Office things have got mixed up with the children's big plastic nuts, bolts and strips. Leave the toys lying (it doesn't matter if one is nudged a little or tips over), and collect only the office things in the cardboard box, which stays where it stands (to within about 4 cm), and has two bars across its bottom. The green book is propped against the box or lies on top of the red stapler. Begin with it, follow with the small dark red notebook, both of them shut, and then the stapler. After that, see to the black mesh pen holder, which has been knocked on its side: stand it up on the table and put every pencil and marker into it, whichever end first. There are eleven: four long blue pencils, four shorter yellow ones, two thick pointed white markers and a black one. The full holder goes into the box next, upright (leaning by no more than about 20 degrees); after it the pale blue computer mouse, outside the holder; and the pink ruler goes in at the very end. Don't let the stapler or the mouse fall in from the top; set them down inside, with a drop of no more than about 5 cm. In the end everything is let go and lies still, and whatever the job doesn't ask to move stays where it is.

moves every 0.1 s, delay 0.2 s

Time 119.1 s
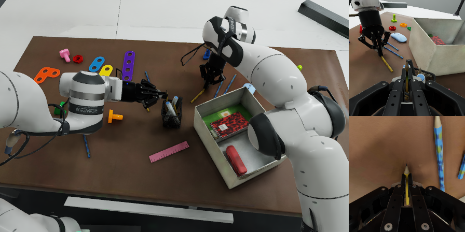C559 R533710411472591469573499432006e573627316 L491677377591539514519489402006e399579280

R502457497510485507494 L500497499503502499517
R503451496514481509494 L500497499503502499507
R503448494516479511494 L491488497502501499500
R503448490516479512494 L482479496
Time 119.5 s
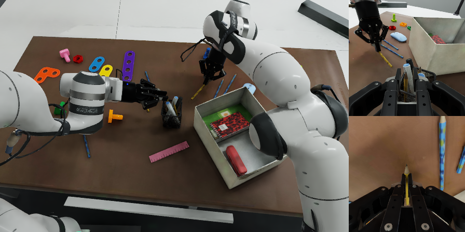C559 R532703413471592473578506438006e574624315 L491677376591539514519490402023e400579280

R503449487516478512494 L477478497497497501500
R503451487516478511494 L474479497492493503500
R503452487517478511494 L471486497485489507500
R502453487517478511494 L469493500481487510500
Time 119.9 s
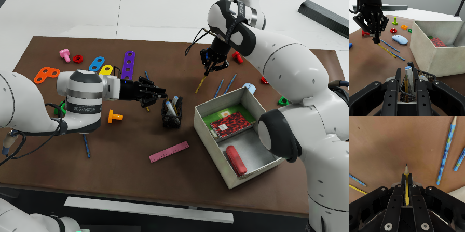C559 R532689414466592482587523457006e575613310 L489674377591538515520490403023e398578278

R500453488517478512494 L470498503480485511500
R498453488517478512494 L471503506479484512500
R494453488517478513494 L473507507479484512500
R490454489517479513494 L475509509479484512500
